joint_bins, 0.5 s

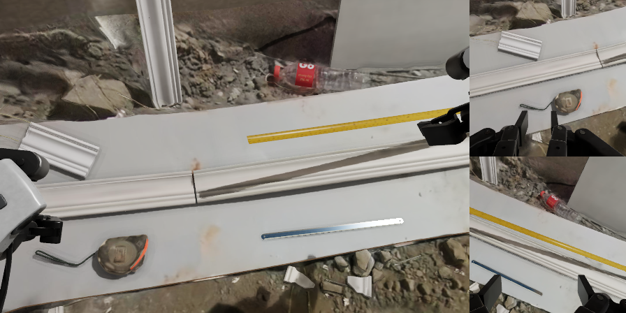R joints 3 -57 -13 -161 -6 134 -26, 383 -357 381, 50 6 -86, 33 -94 13, 88. L joints -7 -60 -4 -166 -2 131 8, 350 253 336, 41 -5 -91, -28 -96 -7, 31. Camera 72 19 963, 46 -9 -88, -19 -98 0

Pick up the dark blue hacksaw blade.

141 138 114 133 120 136 94 255 109 153 116 131 123 143 129 90
